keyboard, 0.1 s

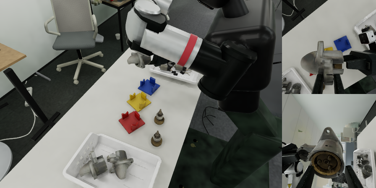R 54 607 848, -85 -20 -48, -17 98 -11, 55. L 14 501 819, -21 96 21, 87 8 49, 17. Camera 913, 0 73 68, 100 0 0

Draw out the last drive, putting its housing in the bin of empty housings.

R> a1 f1 k2 j3 x1 L> d6 r1 w3 k2 j3 x17
